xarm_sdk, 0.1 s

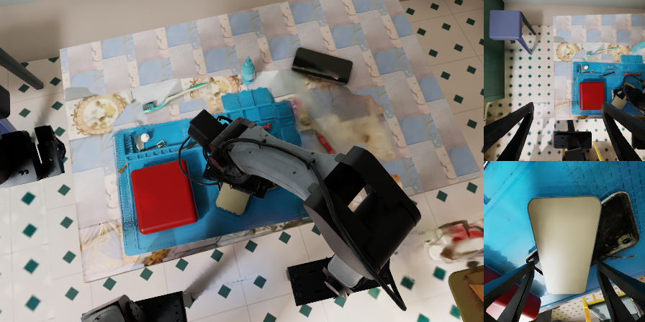R 245 -50 25, 0 -1 -100, -54 -84 1, 91. L 280 265 302, 44 0 -90, 2 -100 1, 98. Camera 48 -16 798, 30 -6 -95, -21 -98 0
right.set_servo_cartesian([245.1, -50.4, 24.5, 179.5, 0.0, -32.5])
right.set_gripper_position(787)
left.set_servo_cartesian([280.0, 265.2, 301.7, 179.6, -26.3, 1.1])
left.set_gripper_position(850)

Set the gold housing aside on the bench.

right.set_servo_cartesian([245.4, -50.4, 24.7, 179.5, 0.0, -32.5])
right.set_gripper_position(513)
left.set_servo_cartesian([279.0, 255.3, 294.8, 180.0, -26.2, -2.0])
